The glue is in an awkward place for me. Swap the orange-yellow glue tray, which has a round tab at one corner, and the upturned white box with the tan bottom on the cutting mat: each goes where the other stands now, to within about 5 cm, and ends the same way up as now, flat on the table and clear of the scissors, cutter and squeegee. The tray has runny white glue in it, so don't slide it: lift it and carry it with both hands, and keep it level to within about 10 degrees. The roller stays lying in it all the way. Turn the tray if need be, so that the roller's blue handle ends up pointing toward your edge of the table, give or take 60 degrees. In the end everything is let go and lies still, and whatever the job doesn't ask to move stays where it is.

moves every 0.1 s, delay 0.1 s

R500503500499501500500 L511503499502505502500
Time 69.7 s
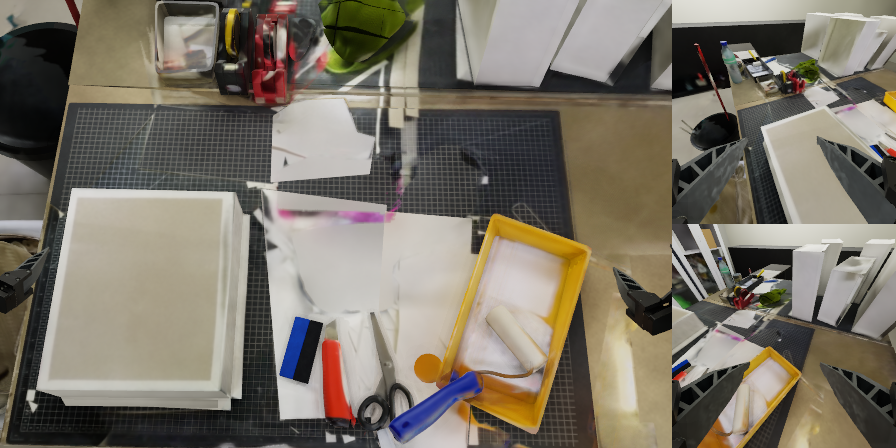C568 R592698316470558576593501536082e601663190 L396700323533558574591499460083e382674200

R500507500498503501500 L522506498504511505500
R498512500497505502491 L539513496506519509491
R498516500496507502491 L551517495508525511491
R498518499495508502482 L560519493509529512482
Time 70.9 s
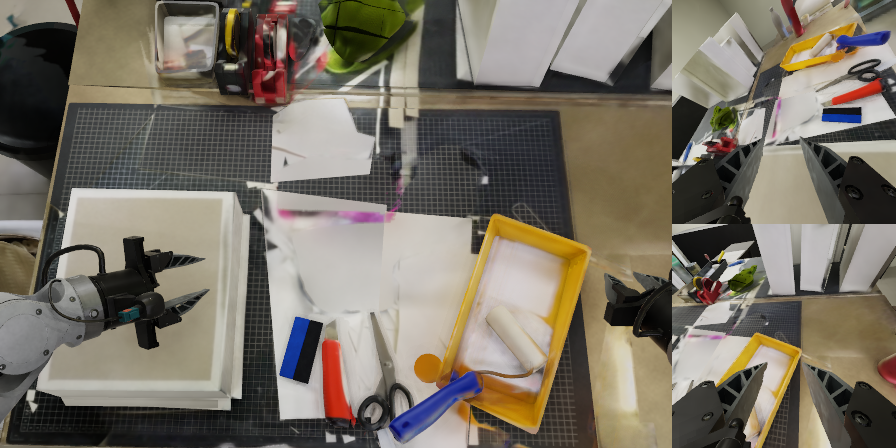C568 R592716315487570571599513506040e602666192 L454717316570559541504554416041e374663224

R496518500495507502500e506494509 L562518491509531514500
R496519499494507502500 L561520491510531514500
R496519499494507502500 L560521490510531514500
R497518501495507502500 L560521490509531515500
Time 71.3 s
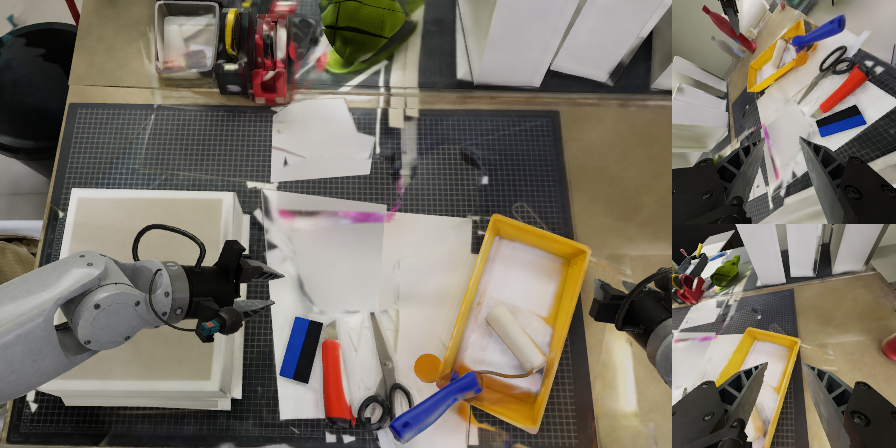C568 R591724315493574566598516493040e604664195 L479724313571567521460563433041e377649255

R496518501495507502500 L560519492510531515500
R497518500495507502500 L560519492510531514500
R498518501495507502500 L561519493510530513500e575479564
R498518501495507502500 L561519493510530513500e584480553
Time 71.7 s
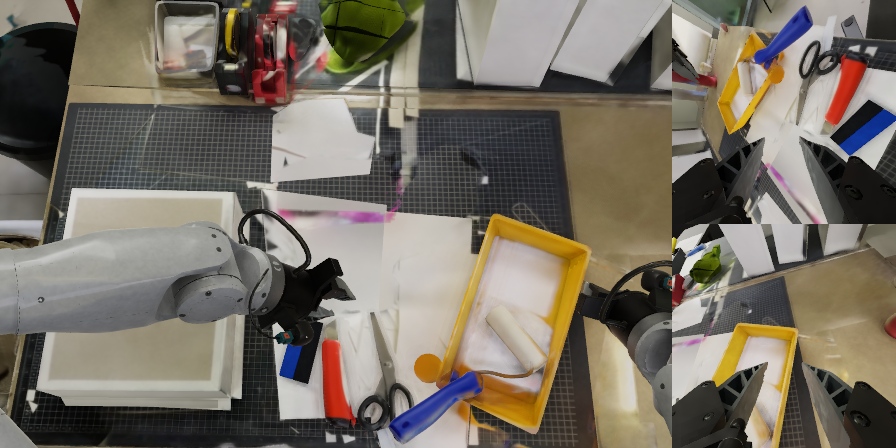C568 R591731315497579562596518481040e606664200 L502731310562579504426559468041e399640285

R498518501495507502500 L559519493511531514500
R498518500495507501500 L559518494512531514500
R498518500495507501500 L561517493511530513500
R497515500496506502500 L552514494509525511500
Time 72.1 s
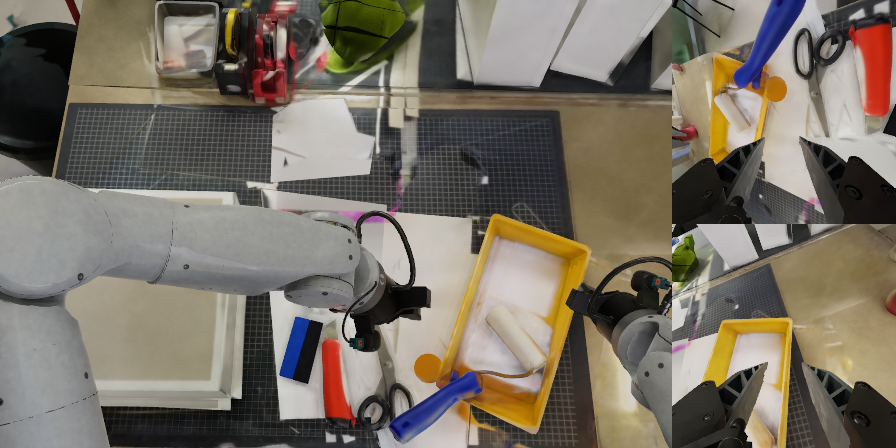C568 R590739315502583555593520468040e609663206 L528740306542590494411543518041e436635299

R498512501496505501500 L542512495507520509500e568496499
R499507501498503500500 L523507498504510505500e540494496
R499502501 L507502501502503502500
L499501502
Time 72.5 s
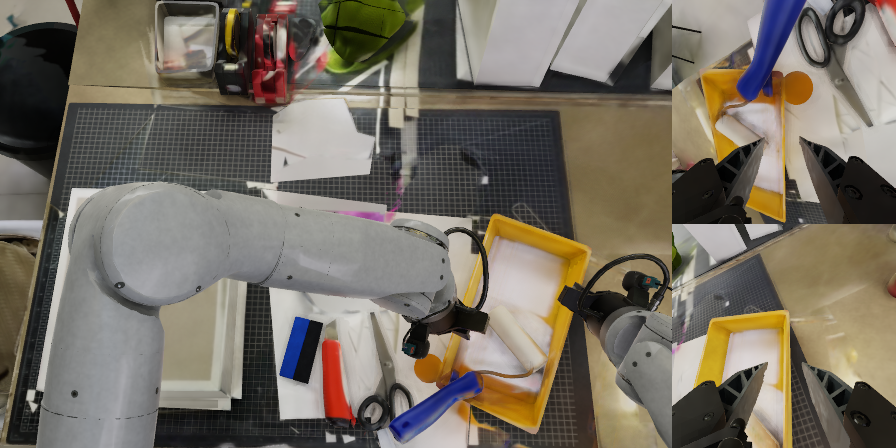C568 R590742315503585553591520463040e610662210 L539743304534594493413534536041e455635299

hold
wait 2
R500508501 L503508499
R499517502 L506516498
R498526503 L509525496
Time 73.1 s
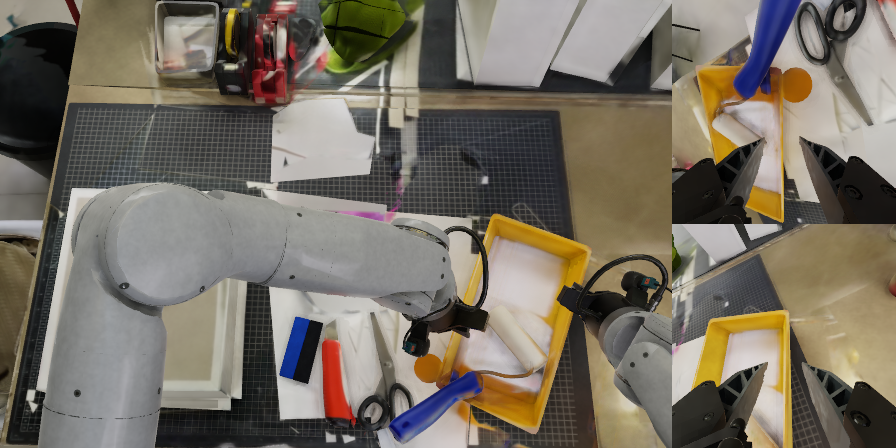C568 R590744316504584553591520462040e610662212 L539744304534594493413534535041e456636299

R497529505 L510529495e523512498
R497526505 L508526495e523508497
R496521504 L506521497
R497512502499499500460 L503511499500500500460
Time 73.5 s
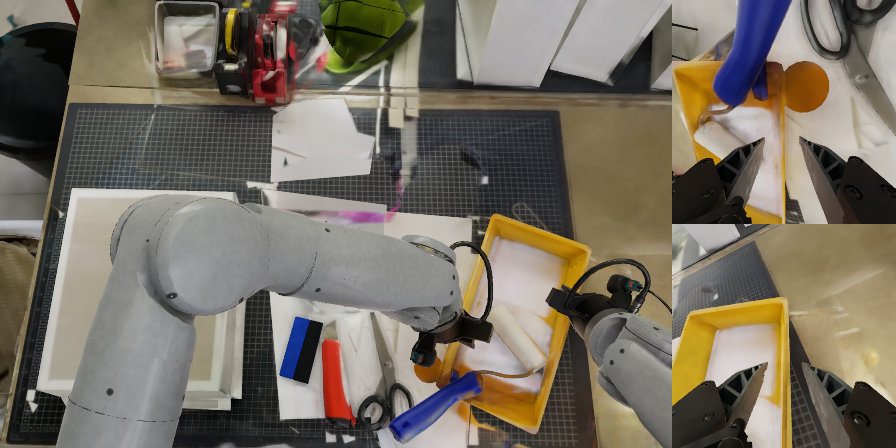C568 R589754318504584553590520462040e612659220 L542754303534594493413534535041e463640299

R499505500499499500460 L502504499500501500460
R500501500500500500474 L500501500500500500473
R500501499500500500490 L500501500500500500493
R500501499499500500490
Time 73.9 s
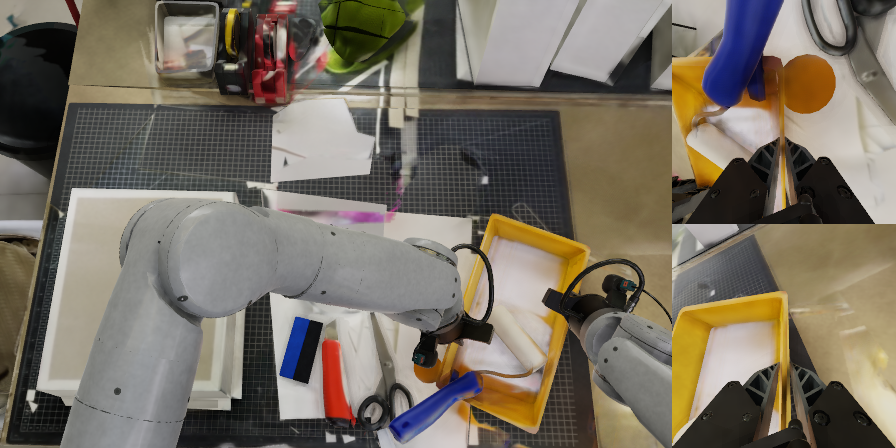C568 R589756318504585553591520463011e612659223 L543756303534594493413534536005e464642298

R500500499499500500490
hold
R499495499 L500494499
R499489499 L500488499
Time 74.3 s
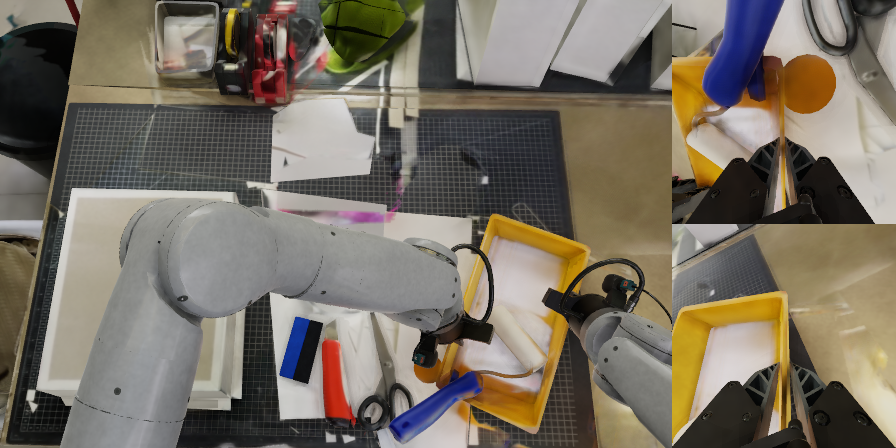C568 R589756318504585552591519463011e612659223 L543756303534594493413534536005e464641298

R500478502 L501478501
R501470503 L502471503e498475494
R500479504 L501480503e500481495
R500491504 L501492503
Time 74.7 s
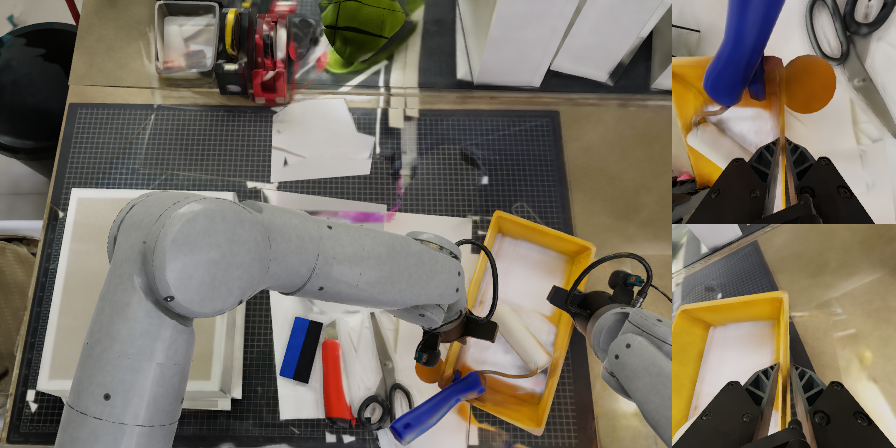C568 R588749317504586551591518463011e612660218 L543749302534594492413534535005e463637298

R500498501 L501498501
R500498501 L501498501
R500498502 L501498500
R500498502 L501498500
R500498501 L501498501
R500498501
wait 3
R493495508501498500490 L495495504500499499496
R486490515500497500490 L488491509500497499496
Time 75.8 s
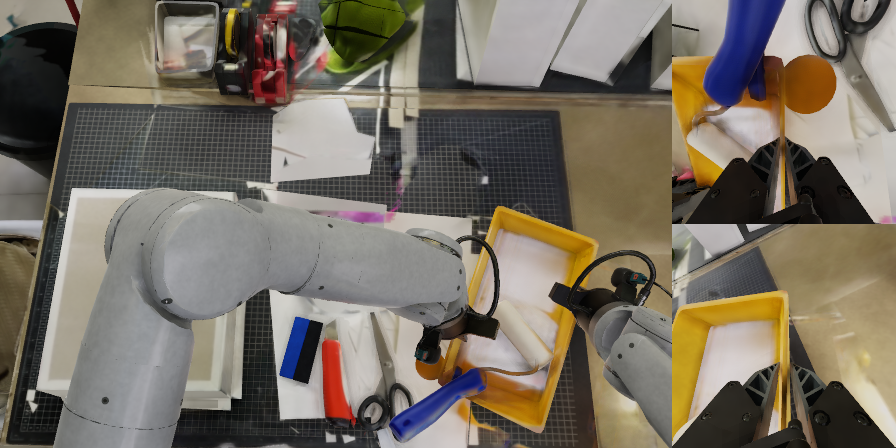C568 R588747318503585552591519463011e612660219 L543747303534594493413534536005e463634297

R474490527500494500490 L478490518500494500496
R466492535501492500490 L471492524500493500496
R460495538501491499490 L467496526500492500496
R459498537500491499490 L466499525500492500496
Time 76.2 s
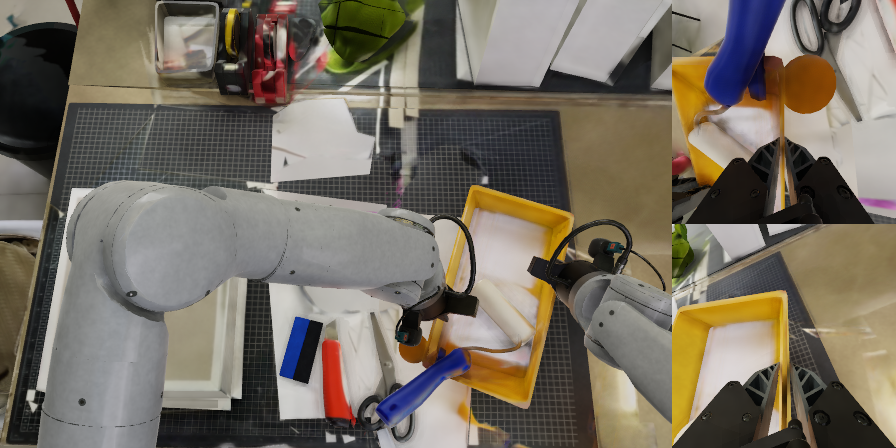C568 R578744329499585553593520469011e612656232 L534744311535594496411535528005e455631298

R458500536500490499490 L465500524500492501496
R458500536500490499490 L465500524500492501496
R457501535500491499490 L464501523500493500496
R456501534500491499490 L464501524501493500496
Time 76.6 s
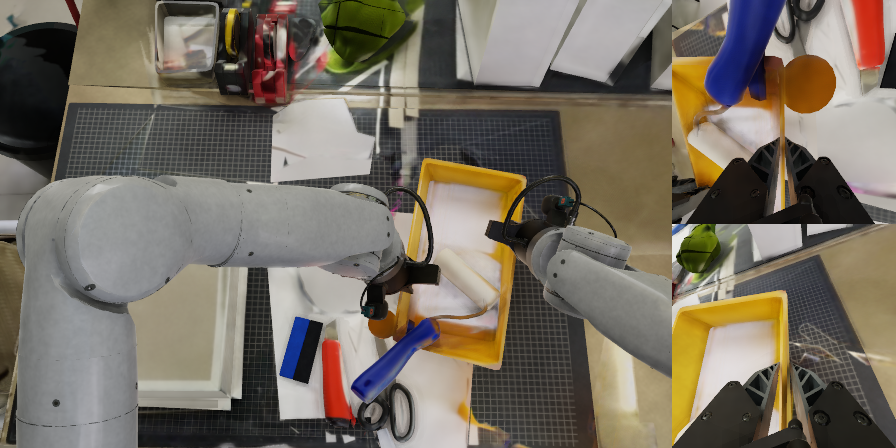C568 R563743344493585552596520480011e607650254 L522743321535594499408535518005e446630298

R456502533500491499490 L463501523500492501496e481495497
R456502533500491499490 L464501522500492501496
R455501532500491500490 L463501521500492501496
R455501532500492500490 L463500521500492500496
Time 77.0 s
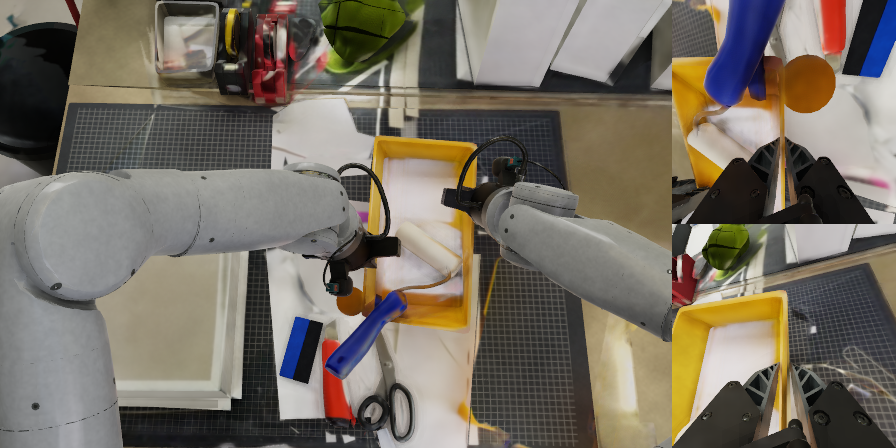C568 R547744358488585551598520491011e597649271 L508744330535594503407535508005e438628298

R454501531500492499490 L462500521500493500496
R454501530500492499490 L462501521500492501496
R454503530500492499490 L462502520500492501496
R454504529500492500490 L462503519500492501496
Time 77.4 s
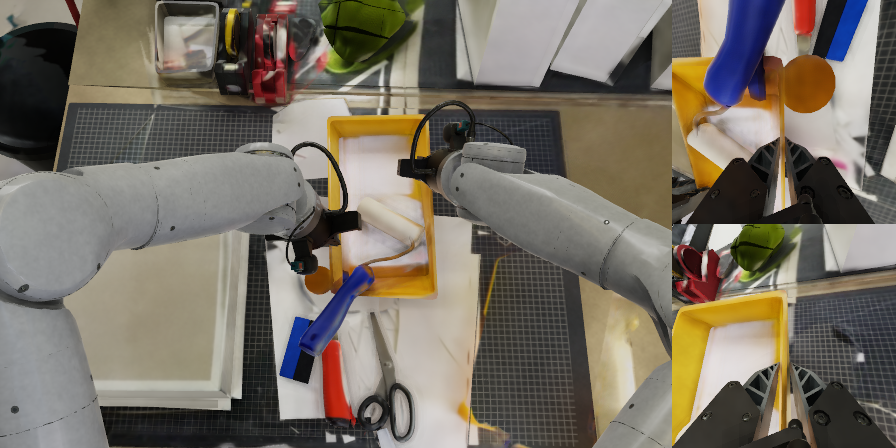C568 R530743371482585549598520501011e584651284 L495744339534594507406535498005e431629297

R461515523501493500490 L468515516500494500496
R468526518501495499490 L474526513500495500496
R482531507 L485529504
R493526502 L493525500
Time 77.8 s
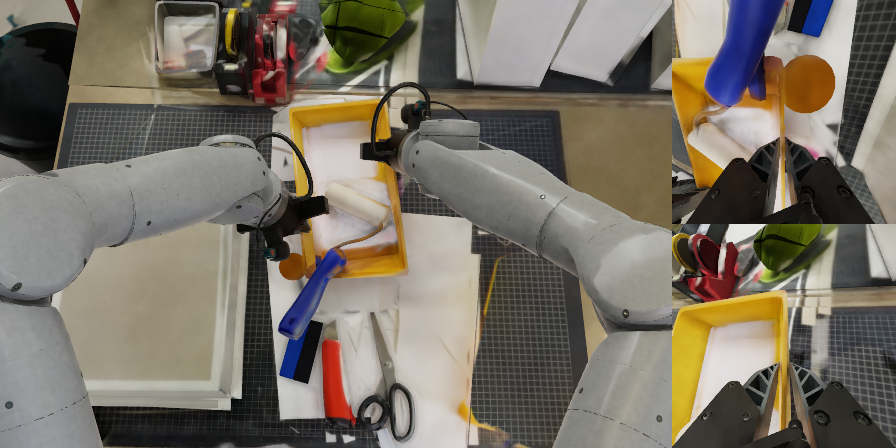C568 R517749380478585548598520510011e571657292 L484750345534594510407535491005e426633297

R500518500 L499517499
R500513500 L499512499
R500507500500500500526 L499506500500501501533
R501504500500500500526 L499503500500501501533
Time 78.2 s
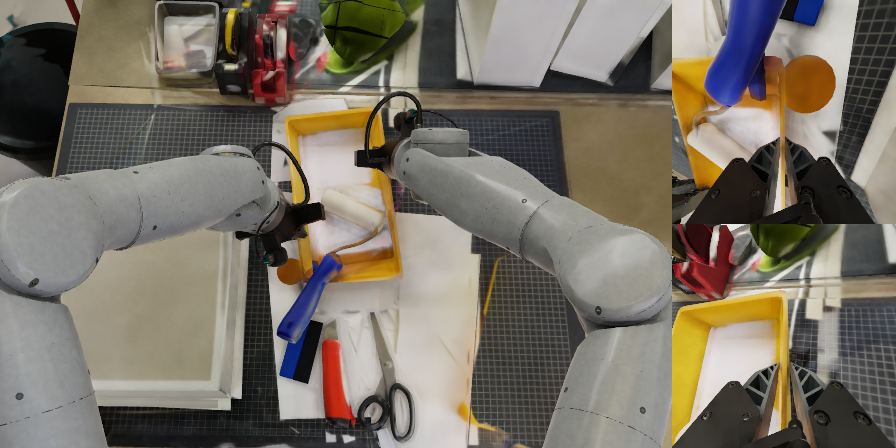C568 R516756380478585548598520510016e568661293 L483755346534594510407535490012e427637299

R500502500500500500520 L499503499500500501524
R501502500 L498503498500500500506
R501502499 L498502498
R501503499 L498502499
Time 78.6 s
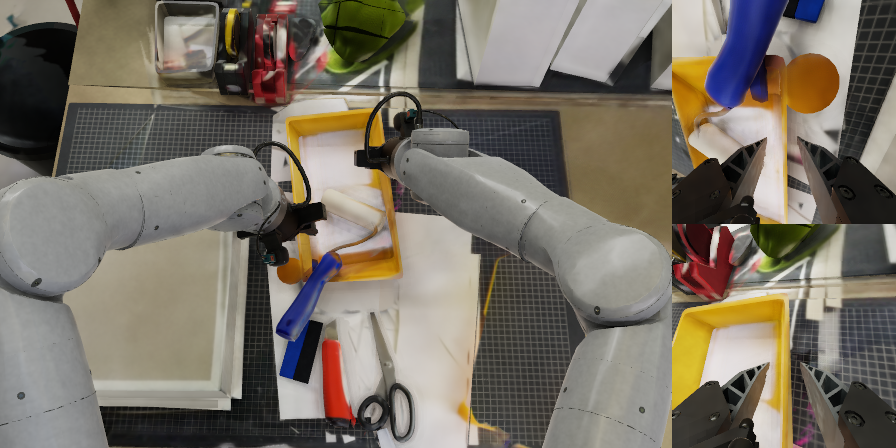C568 R515756381478585548597520510036e568661293 L484756346534593510407535491036e427637299

R501502499 L498502499
L499501499
hold
hold
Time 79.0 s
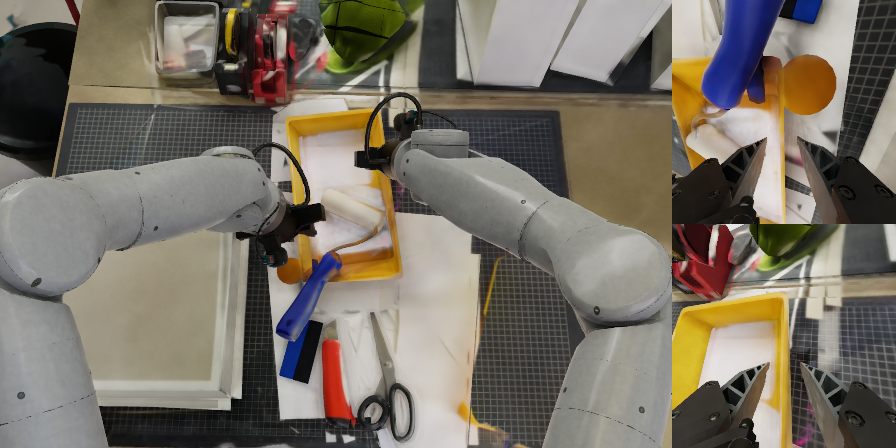C568 R516756380478585548598520510036e568661293 L483756345534594510407535491036e427636298

hold
R502491499 L495488499
R504482497 L491476498
R506465495501496499500 L485456499498494499500
R506454491502491499500 L482442497495489497500
R494454484504484498492 L477434498494485495488
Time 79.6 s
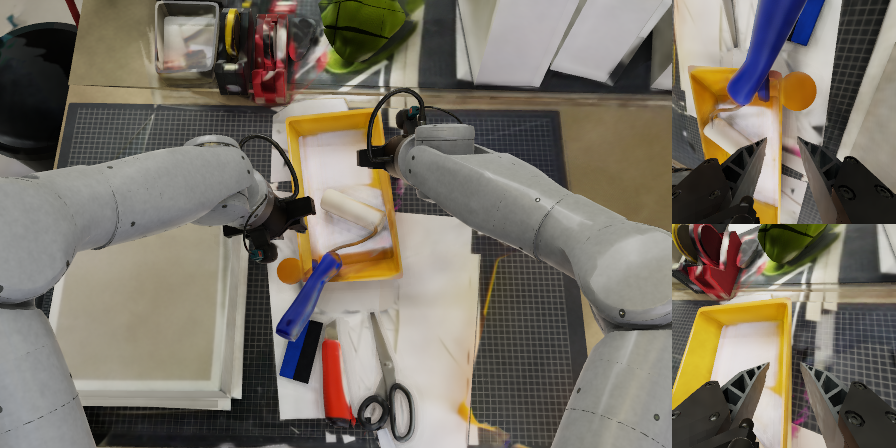C568 R516748378477585547597518515036e572656292 L479745344534594508408535484036e421629294

R482462475505480497492 L474434496492483494488
R471477465504478496480 L458452491492482494478
R468487461504478496484 L444470487493482494484
R466495458504477496484 L435490481491481494482e451507461
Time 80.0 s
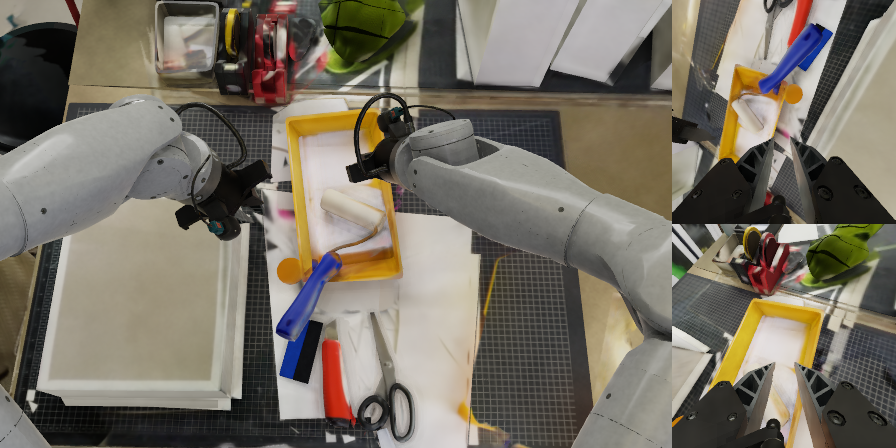C568 R508735367468584545590511543018e577646288 L464723341539592505417537459015e408619282

R466498458504477496491 L435499481491481494490e454515462
R466499458504477496491 L435504480491481493500
R464499457504477496500 L435504481491481494500
R464499457504477496500 L434504482492481494500
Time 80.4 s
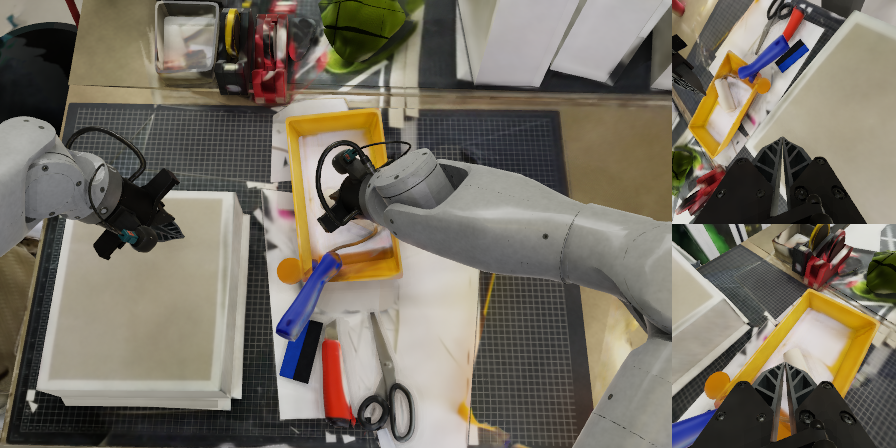C568 R493734351460583538571502570000e576643289 L438723333544590503434535434000e391623268

R464499457504477496500 L434504482492481494500
R465500457504477496500 L433504482491481494500
R465500457504477495500 L433504482491481494500e480526472
R465500457504477495500 L433508483492481495500e482529476
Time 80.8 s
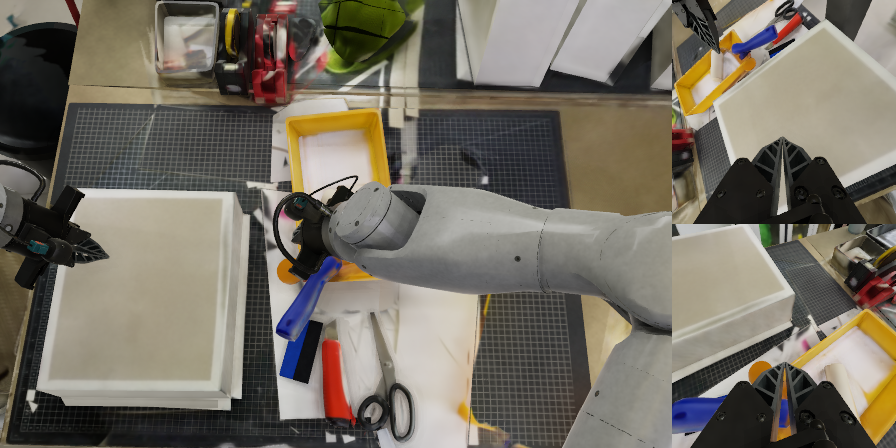C568 R479734335454584530545493589000e571640291 L411725325550587502455528415000e381630257

R464498457504476496500 L436511484493481494500
R470497464503481496500 L449518487494485496500
R476497471502486497500 L461525489494488497500
R486498484501492499500 L480517493496494498500
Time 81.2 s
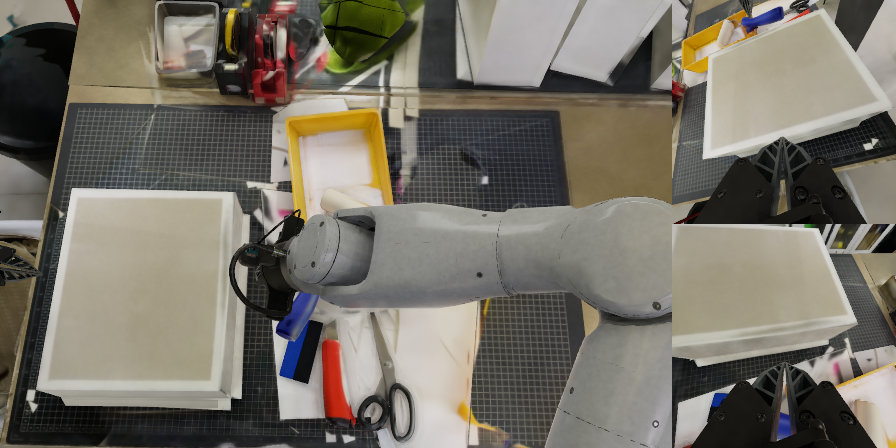C568 R466734321452585520518487598000e562638294 L388730321555583506478521405000e377639252

R495499494 L492507496e498508498
Le498505495
L501499502
hold
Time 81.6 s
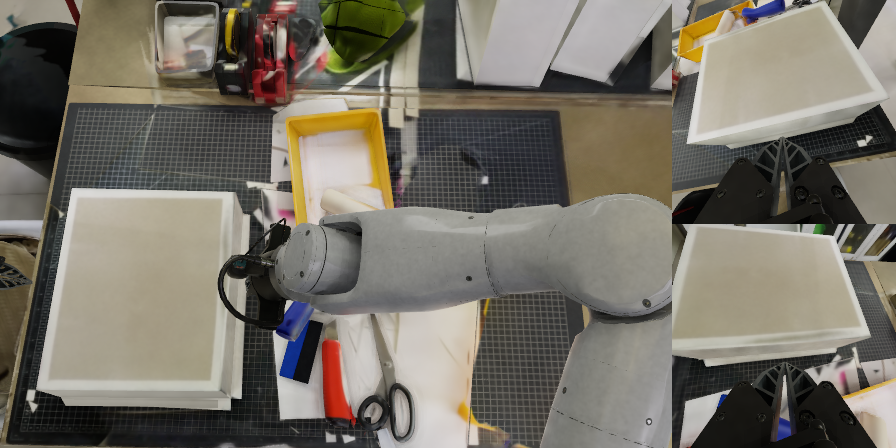C568 R463734318452586518513486598000e560637294 L384733319555583505482519403000e376642253

hold
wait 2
R499507500 L500506501
R498514500 L501514501
R495525499 L504524499
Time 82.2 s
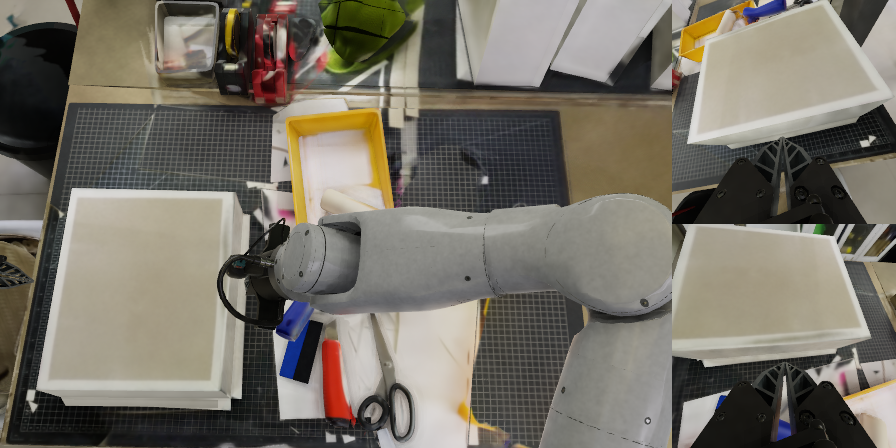C568 R463735318452586519513486598000e559638295 L385735320555583506482519404000e377642254

R492531499 L506530499e501512509
R487523498 L512522498e499510501
R483512497 L517510499
R484503498 L516502500
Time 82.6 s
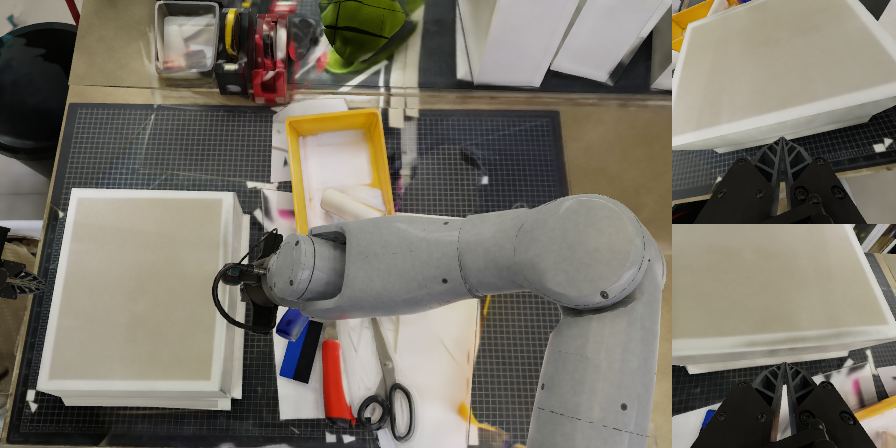C568 R459743319452586519513486598000e555644297 L388744320555584505482518403000e377645257

R489502498 L512499501
R492501499 L508500500
R492500499 L508500500
R492497498 L508498500
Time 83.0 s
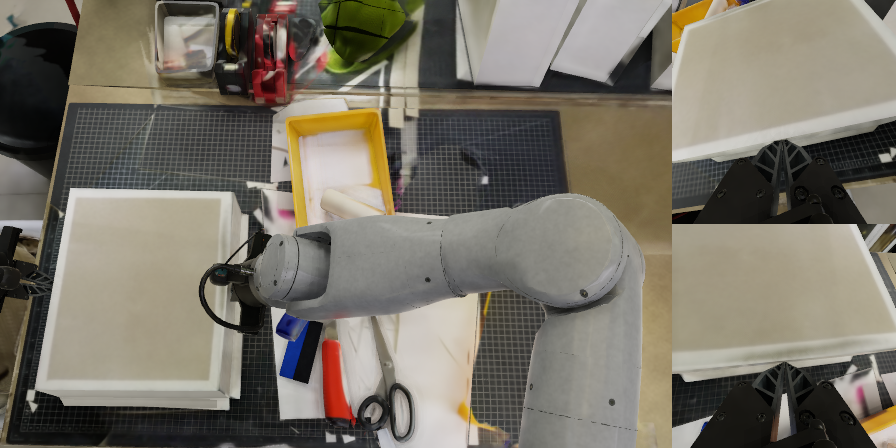C568 R456745319453586519513486598000e551645298 L391744320554584506482518403000e376645255

R492494497 L508496500
R492487497 L508489500e496503489
R492480497 L507483501e495504485
R493475499 L508477505502500498500
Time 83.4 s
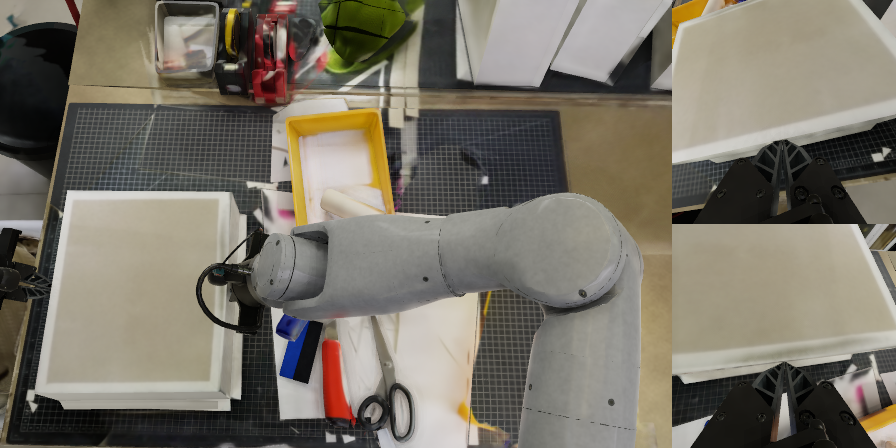C568 R456743319454587519513486598000e551645297 L390743318553585504482516403000e376646253

R493472499 L508474505
R493480499 L508482505503501498500
R493489498 L508492504502501498500
R493495497 L508497501
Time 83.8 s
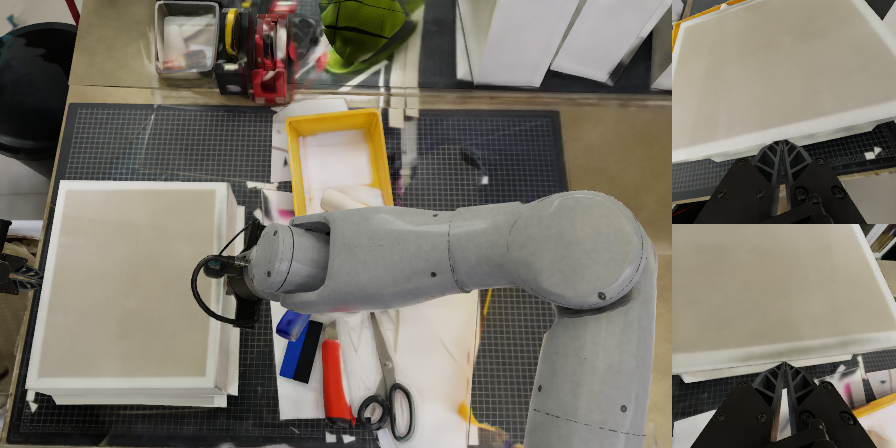C568 R456737319454587519513486598000e552641297 L391736319553585506482517403000e374647248

R493495497 L508497502
R493495498 L508497502
R493495498 L508497502
R493495497 L508497502
R493495497 L508497502
R493495498 L508497502
R493495498 L508497501
R493494498 L508497501
R493494498 L508497502
R493495498 L507498502
R493495498 L507498502
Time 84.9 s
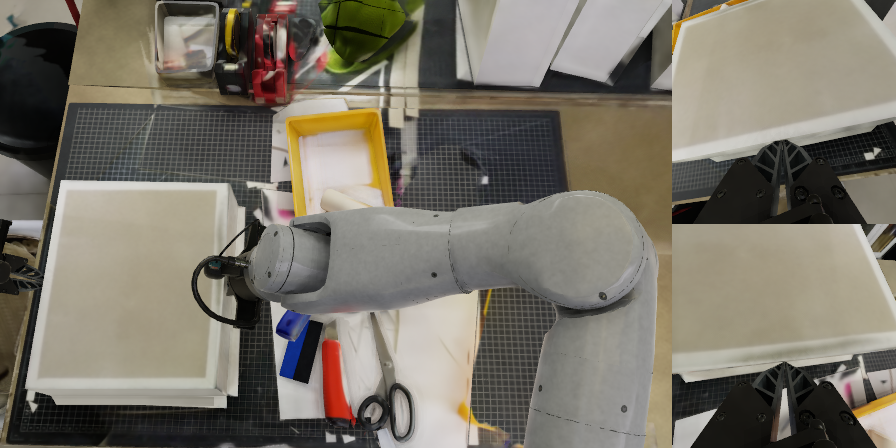C568 R456737319454587519513486598000e553641297 L391736319553585505482517403000e374647248

R493495498 L507497502501501498500
R493495498 L507497502502501498500
R493495498 L507497502502501498500
R493495498 L508497502
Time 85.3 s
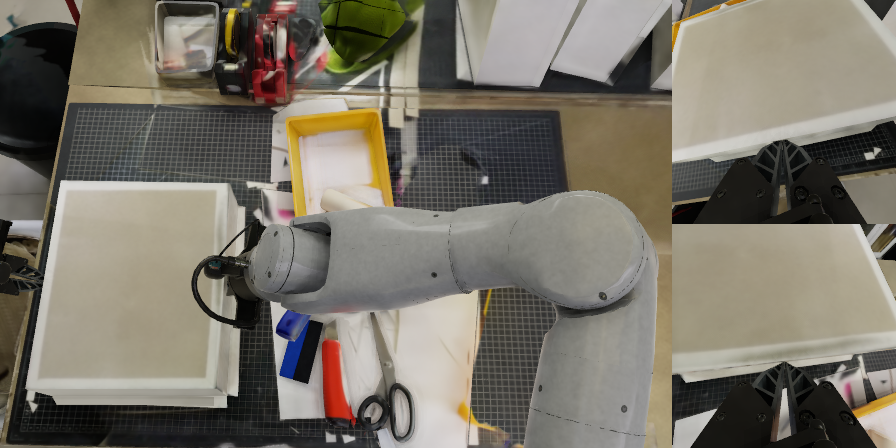C568 R456737319454587519513486598000e553641297 L391736319553585506482517403000e374647248

R493495498 L508497502
R493495498 L507497502
R493495498 L507497502
R494482498 L508485502
R495470498 L509472502
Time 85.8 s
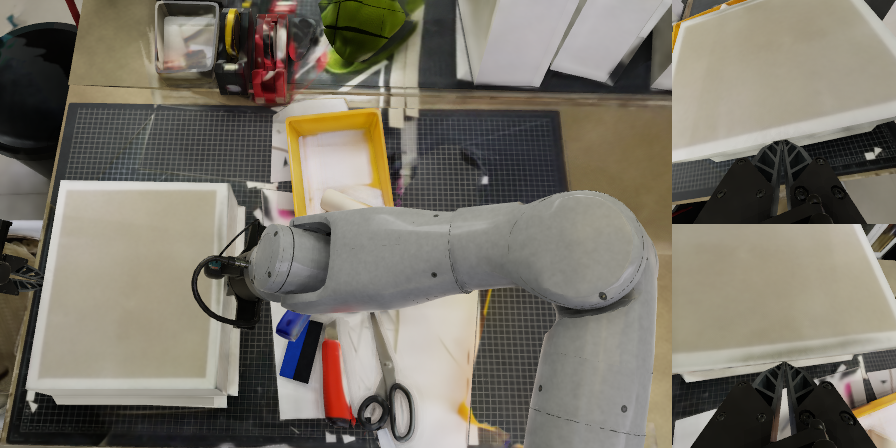C568 R456736319454587518513486598000e553640296 L391735319553585505482517403000e374647247

R498451500 L512454504502501497500
R501440500 L515442505502501497500
R519446502502499503500 L533448507504500498500
R536458502502499503500 L550461505504500498500
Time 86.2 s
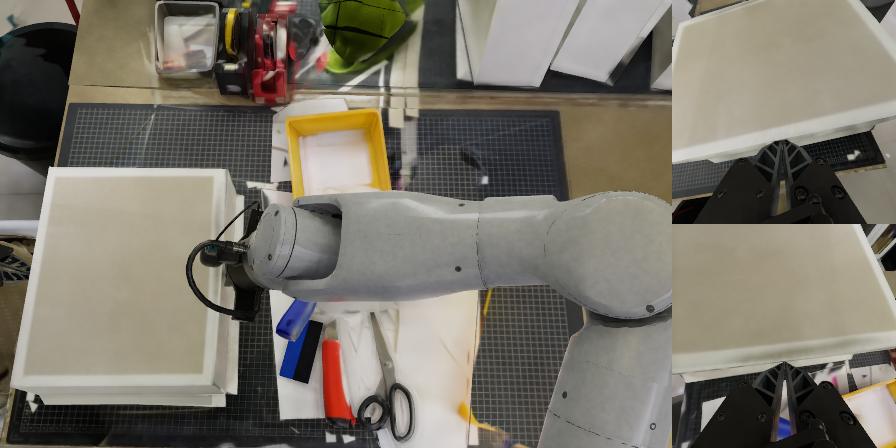C568 R459720318454587518512487598000e559632292 L394719318552585504483515403000e372651241

R550477502 L564477502503501496500
R553487502500499503500 L567489501503501497500
R555493500500499503500 L569496497
R555493502500500503500 L569497495501502498500
